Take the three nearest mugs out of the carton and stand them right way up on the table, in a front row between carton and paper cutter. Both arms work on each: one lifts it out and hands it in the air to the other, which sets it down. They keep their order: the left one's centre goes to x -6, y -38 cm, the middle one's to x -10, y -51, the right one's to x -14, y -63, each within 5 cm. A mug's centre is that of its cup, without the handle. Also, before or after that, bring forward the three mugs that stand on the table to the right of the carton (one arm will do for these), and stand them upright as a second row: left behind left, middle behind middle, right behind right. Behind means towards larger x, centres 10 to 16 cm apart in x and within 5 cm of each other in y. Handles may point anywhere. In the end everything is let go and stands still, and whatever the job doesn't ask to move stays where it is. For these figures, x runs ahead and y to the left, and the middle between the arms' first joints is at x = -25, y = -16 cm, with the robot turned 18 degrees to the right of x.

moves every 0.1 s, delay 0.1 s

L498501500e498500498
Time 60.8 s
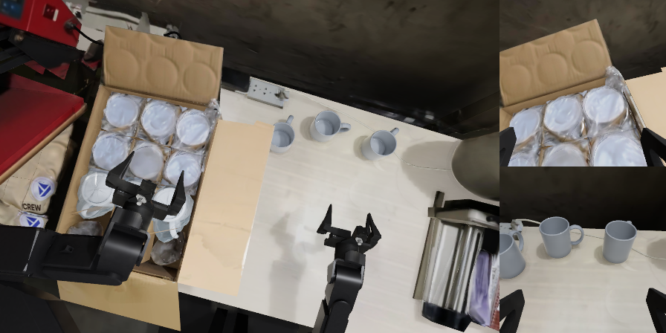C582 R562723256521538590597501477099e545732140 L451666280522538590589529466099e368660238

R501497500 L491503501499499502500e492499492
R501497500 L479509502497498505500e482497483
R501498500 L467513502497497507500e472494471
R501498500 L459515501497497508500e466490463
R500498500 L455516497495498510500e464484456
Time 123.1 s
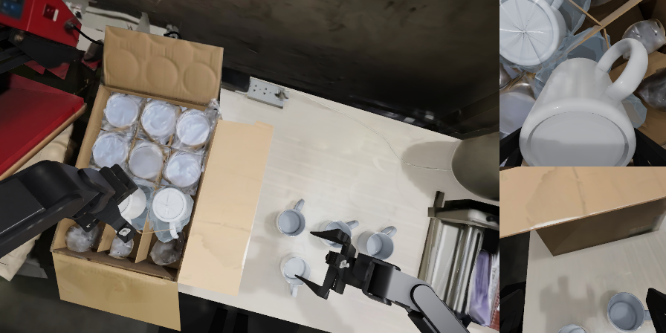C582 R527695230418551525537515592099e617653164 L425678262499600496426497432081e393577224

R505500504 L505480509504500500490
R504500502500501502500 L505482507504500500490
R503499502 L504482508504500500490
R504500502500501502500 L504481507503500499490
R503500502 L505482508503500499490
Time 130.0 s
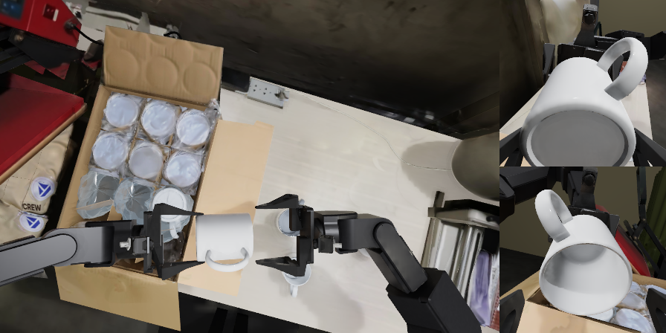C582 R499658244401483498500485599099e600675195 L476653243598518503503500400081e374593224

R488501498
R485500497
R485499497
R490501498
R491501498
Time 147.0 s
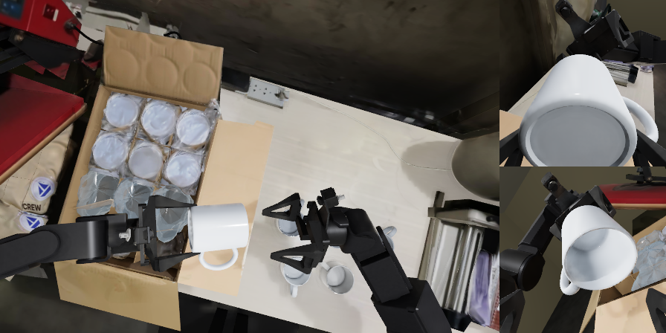C582 R504658245401485499489566575098e595691188 L474653247596526507507499400081e361608221

R490502493500498501500e489514500 L505502488500503494490
R491502492e489515499 L505502488500503496490
R492501492 L504503488499504497490
R493503493500499501500 L505501488500504495490
R495503493 L504503490499503497490
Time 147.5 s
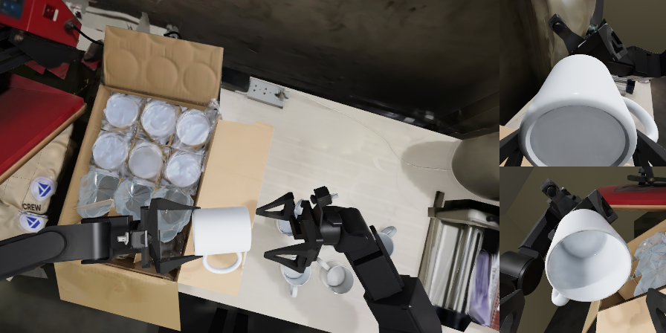C582 R501658245401483498487566574098e592694189 L475652246598518505505500400081e362609223

R496504493 L503505490498503500490
R498504494 L502504490
R498504494 L502504491
R498504494 L503503491
R499503495 L502503492
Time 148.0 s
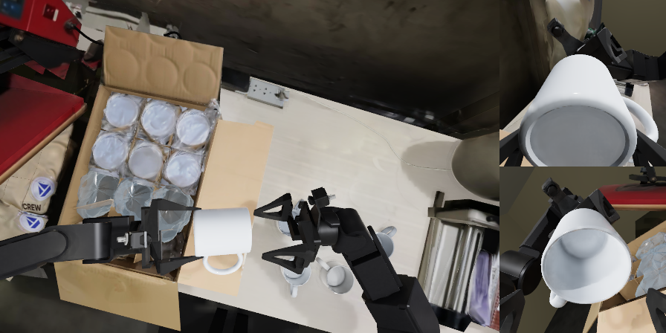C582 R500658244402483497486566574098e592694189 L475653245598518505505500400081e362610224

R500501498 L502503492
L502502495
L501501497
hold
hold
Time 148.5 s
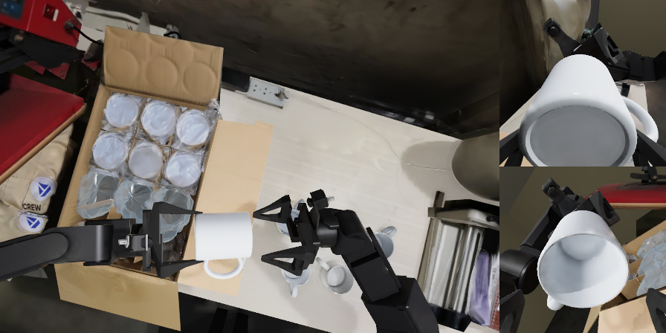C582 R500658244402483497486565574098e591695189 L476653244598517503503499400081e362610224

hold
R498499500
R496497501
R492494501
R487491501
R483490499e485508512
R482490498e484509512
R489490498502499502500
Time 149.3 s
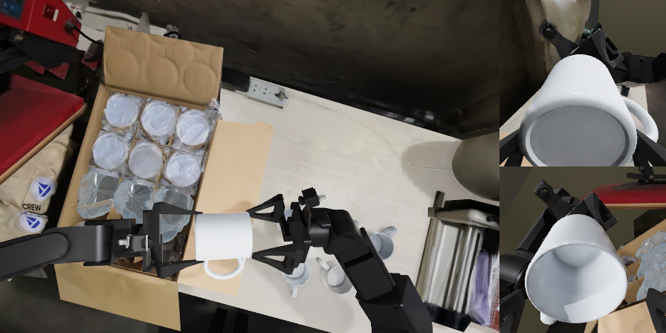C582 R494656244402483498487566574098e588697191 L476653244598517503503499400081e362610224

R492495499
R492497500
R489495498
R490495498e489506506
R491496498e488507506
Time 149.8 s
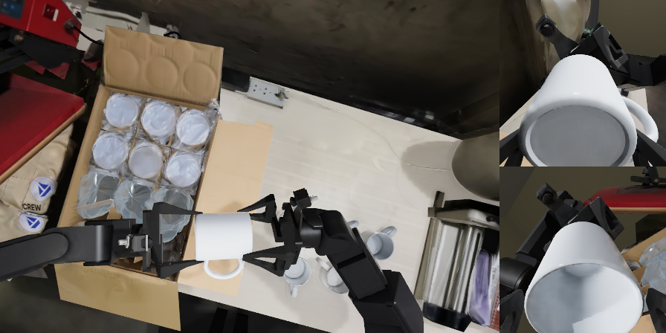C582 R491656244401483498487566574098e585699193 L476653244598517503503499400081e362610224

R491495499
R492498499
R495499499
R496499498
R497499499500499500469
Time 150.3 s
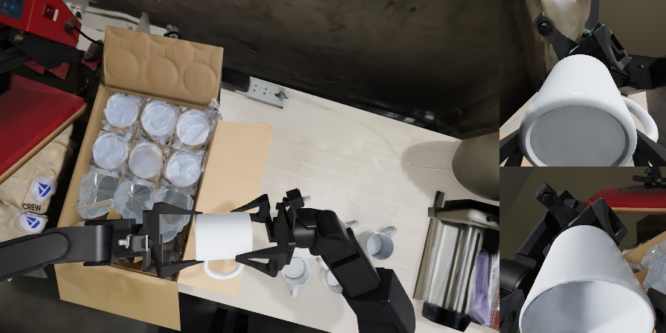C582 R489655244402483498487565575098e582701195 L476653244598517503503499400081e362610224

R497499499501499500469
R497499499500499500483e492506501
R497499500500499500486e491507501
R497499499500499501486
R497500499500499500486
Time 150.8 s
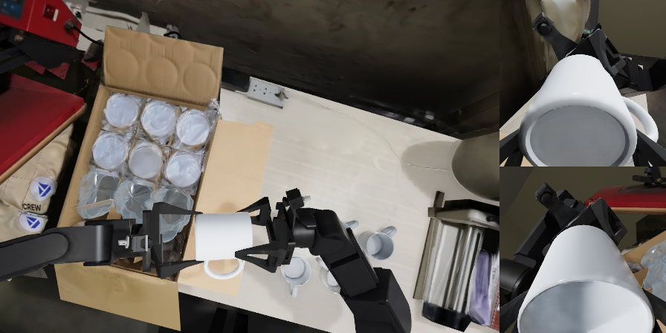C582 R489655244401483498487565575082e580702195 L476653244598517503503499400081e362610224

R497499499
R497500499
R497499499
R497499499
R497499499
R497499499
R497499499
R497499499
R497499499
R497499499
R497499499
R497499499 L500500500500500500521
R497499499 L500500500500500500521
L495499500500499500514
R504498501 L491498500
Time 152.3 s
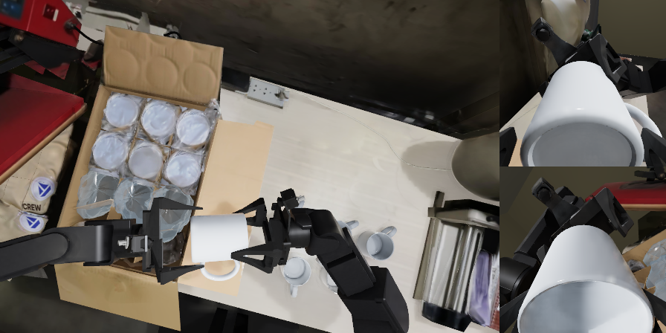C582 R487655244401484496486566574082e580702195 L476653243598517503503499400099e361610223

R510500502500502499490 L481492501
R515501502500502497490e506500493 L473487503
R526507499499502492490e516496486 L476489508501496498500
R535509498499503490490 L483492510500496498500
R528507497499503492490 L489496511499497499500
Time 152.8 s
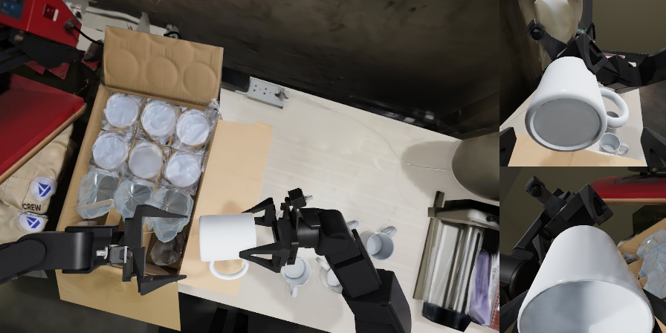C582 R495658244400493497493568573082e584701192 L468650240598518499499500400099e354615215

R524509493499502492490 L492496512500496499500
R525513486499501490490 L494498512500496499500
R532517484499503488490e523493470 L495497509499496499500
R523512491499502492490e512500479 L495498510499496499500
R518510490499502494490 L495498508500497498500
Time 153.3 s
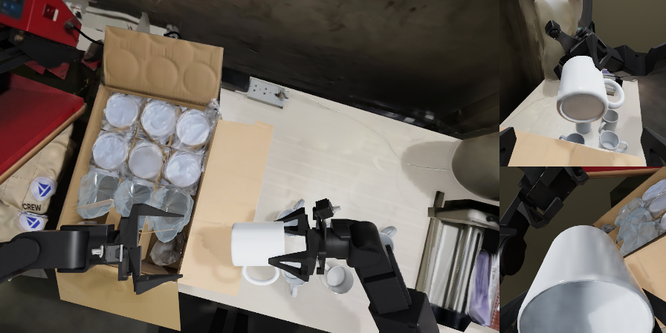C582 R508665239400509501507570571082e595696181 L467649240598519500500500400099e353615213

R521515486499501490490 L495499508500497499500
R530520483499503487490 L496499507
R521513491499503492490 L498499504
R518511489499502492490 L499500503
R522515486500501490490
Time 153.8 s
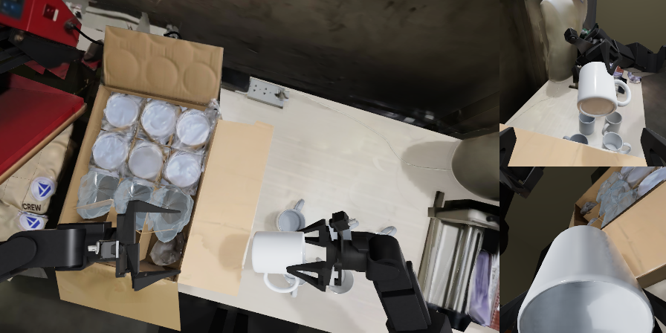C582 R516672234403523502518570569082e602692170 L466649242598518502502500400099e353616212

R531521483499502487490
R521514491498503492490e517478478
R519511491499502492490e517476481
R523517485498501488490
R530519484498503486490
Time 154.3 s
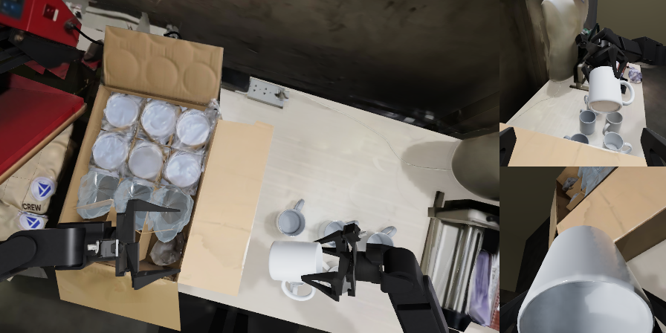C582 R528681228409541504533566567082e608684160 L466649242598518502502500400099e353616212

R519513489498502492490
R518512489499501493490
R524515487499501490490e512469480
R532522484497503486490e515460474
R524515490497503490490
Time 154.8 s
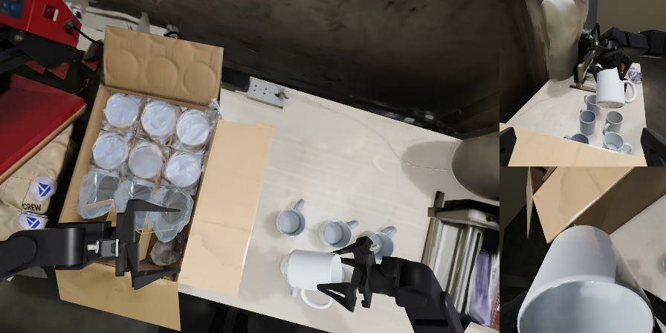C582 R540690221418557505546560565082e614673150 L466649242598518502502500400099e353616212

R520512492498502493490
R524517488497502491490
R534523486496504487490
R524513491497503491490e505473487
R523512493498504492490e504474490
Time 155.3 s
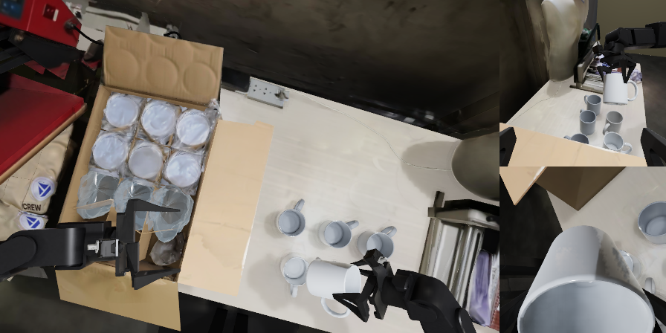C582 R548696215426568505555555563082e616663142 L466649243598518502502500400099e353616212

R529515491498503489490
R537518489497504486490
R525514492497503492490
R524514491497503493490
R530517489497504490490
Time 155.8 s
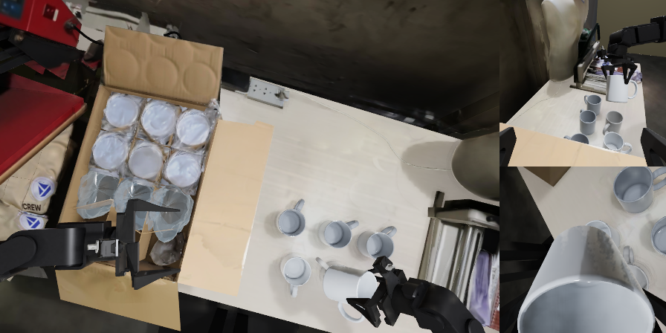C582 R558703211438578506564546561082e617652137 L466649243598518502502500400099e353616212

R539522485495505486490
R527514491497504491490
R524513491497503492490
R529517488497503489490
R538520484496504487490
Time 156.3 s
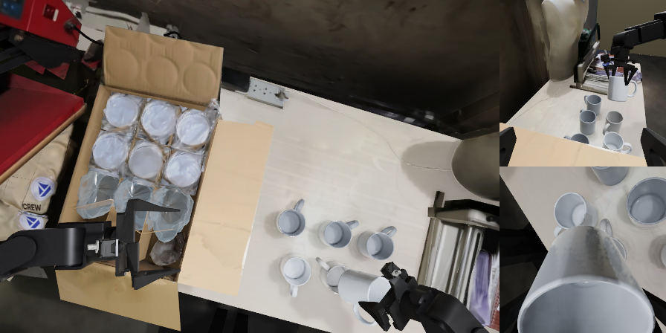C582 R571712206454589505574535557082e617645134 L466649243598518502502500400099e353616212

R527513489497504492490
R526513491497504492490
R530518489497503488490
R537523484495504486490
R525514488497504492490
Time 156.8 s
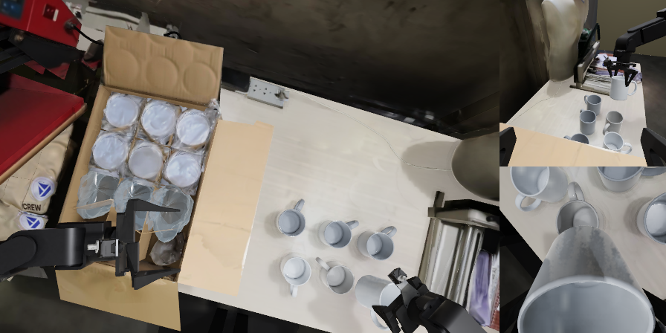C582 R583721200471596504580523555082e617640133 L466649243598518502502500400099e353616212

R522516490497504492490
R526523490497503488490
R526530487496504487490
R516520490497503493490
R507523495498502495490
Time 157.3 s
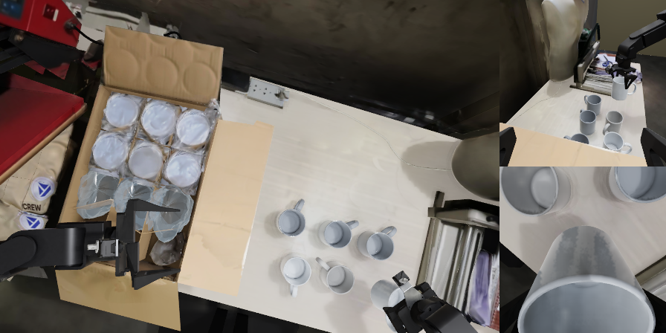C582 R592731196487599501586510551082e617641134 L466649243598518502502500400099e353616212

R507531498498503492490
R503539496497503493490
R501526494497501496490
R504525495497502497490
R509528497498502496490
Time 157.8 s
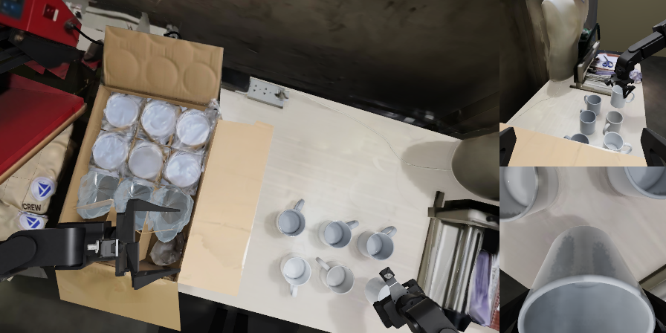C582 R592743197497600501586502550082e617652136 L466649243598518502502500400099e353616212

R507533496498503497490
R503524494497502498490
R505518495498502499490
R508516498
R509518496498502498490
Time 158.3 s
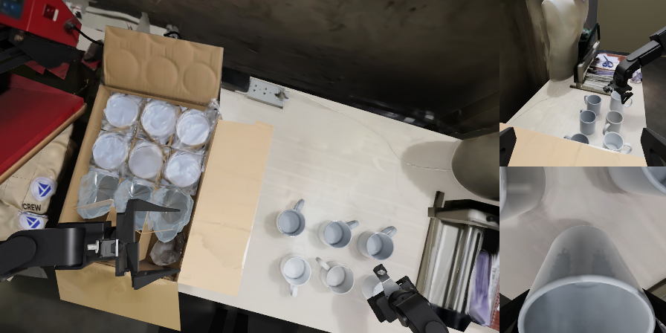C582 R593754197499600501587500549082e616660137 L466649243598518502502500400099e353616212

R506516495
R505513496
R506510495
R506509496
R506510496
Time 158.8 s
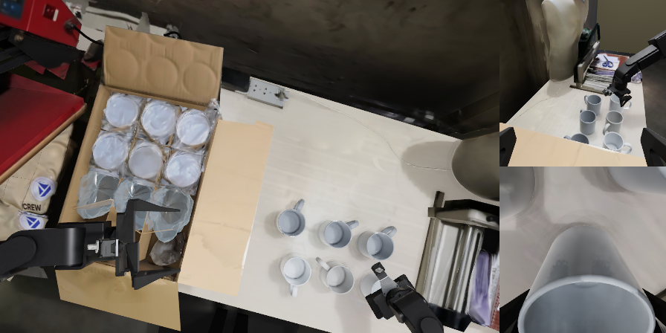C582 R593759197499600500588501548082e616664138 L466649243598518502502500400099e353616212

R506511496
R506510496
R506506495
R506503496
R506503496
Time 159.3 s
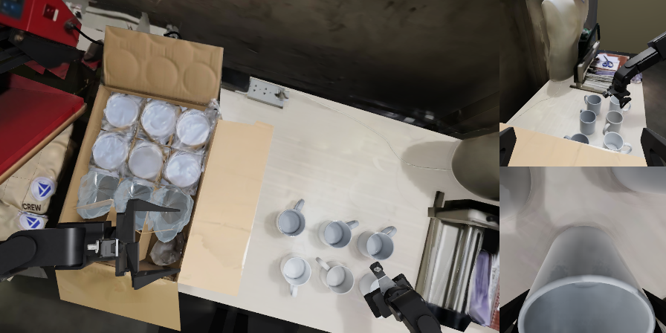C582 R593762197499600500588501548082e615666138 L466649243598518502502500400099e353616212

R506503496
R506503496
R506503496
R506502496
R505502496
R504503496
R503503496
R504502496
R504502496
R504502496
R503503497
R503503496
R503502497
R503502496
R503502497
R503502496499500500518
R503502496499500500518
R502496497499500500514
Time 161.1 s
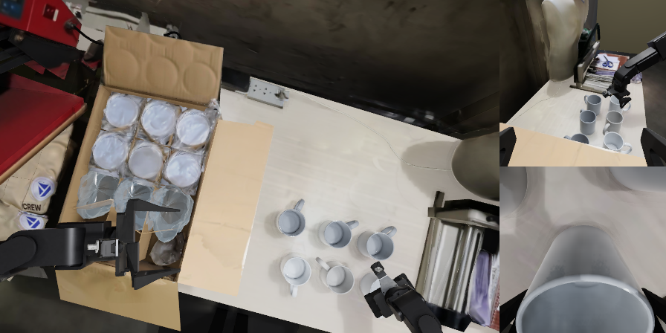C582 R595763196500600499588500547097e615665138 L466649243598518502502500400099e353616212

R496487500
R497470502
R496455503
R497441503503498500500
R498436500503497500500
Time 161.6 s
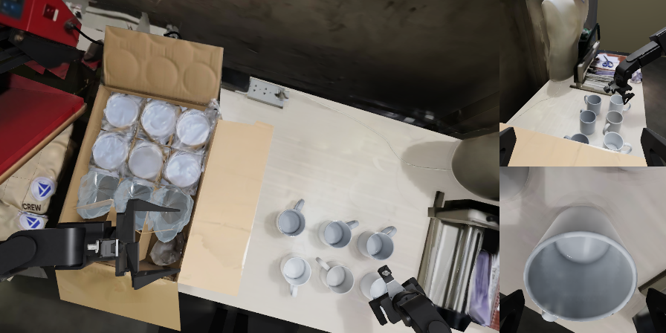C582 R596750194499600497589502545099e617654136 L466649243598518502502500400099e353616212

R500440495503496500500
R500448493503497500500
R497464494501497501500
R494476495500497501500
R492488500
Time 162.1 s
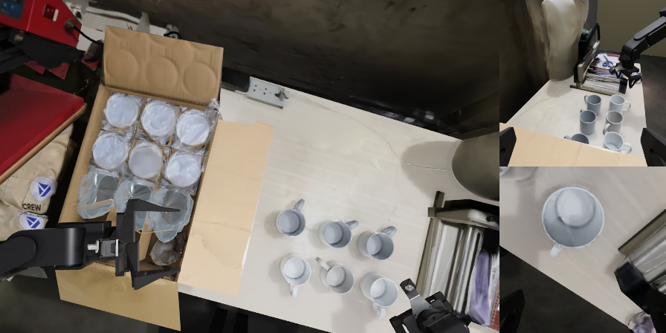C582 R600730190502600497589500546099e617633133 L466649243598518502502500400099e353616212

R490493502502498502500
R493494502
R492495501
R492495500
R491496500
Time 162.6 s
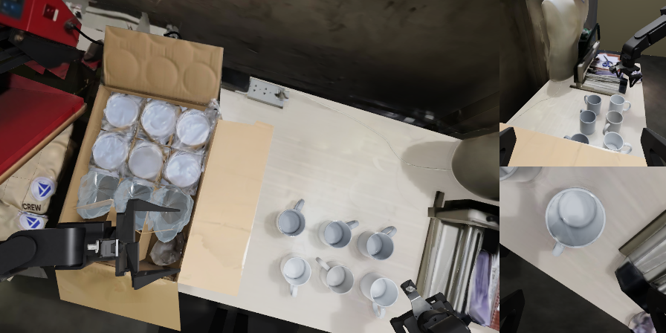C582 R599729190501600499589500546099e617631133 L466649243598518502502500400099e353616212

R495497501
R497498501
R498498501
R499498501
hold
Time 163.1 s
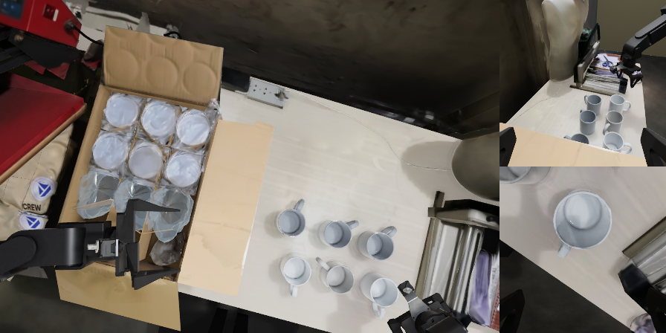C582 R597728190500600499588501548099e616631133 L466649243598518502502500400099e353616212

hold
hold
hold
hold
hold
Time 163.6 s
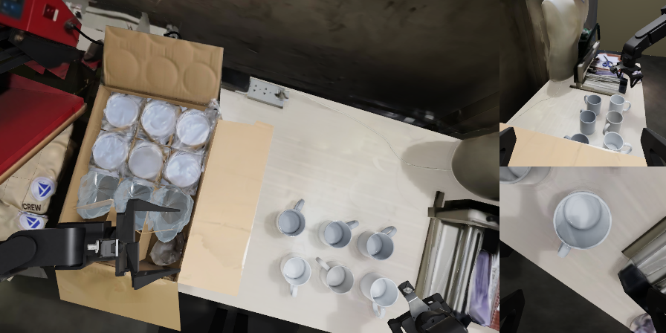C582 R597728190500600499588501547099e616630133 L466649243598518502502500400099e353616212

hold
hold
hold
hold
hold
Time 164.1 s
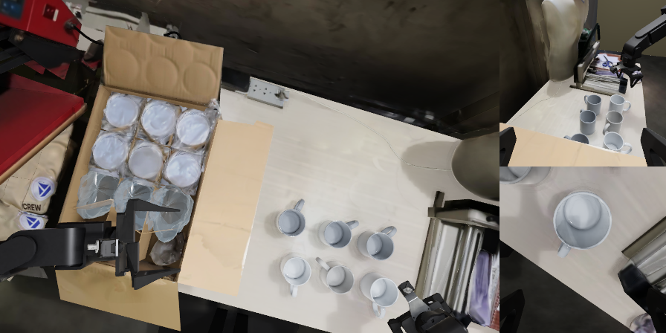C582 R597728190500600499588501547099e616630133 L466649243598518502502500400099e353616212

hold
hold
hold
hold
hold
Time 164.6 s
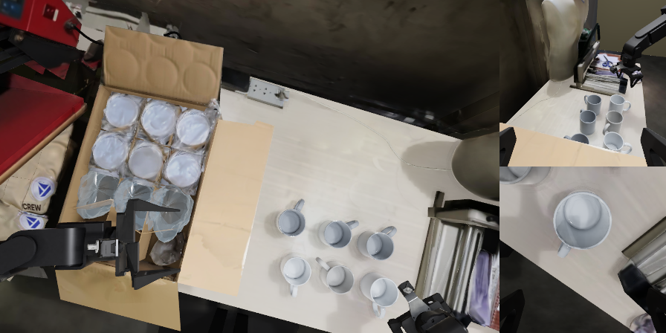C582 R597728190500600499588501547099e616630133 L466649243598518502502500400099e353616212

done
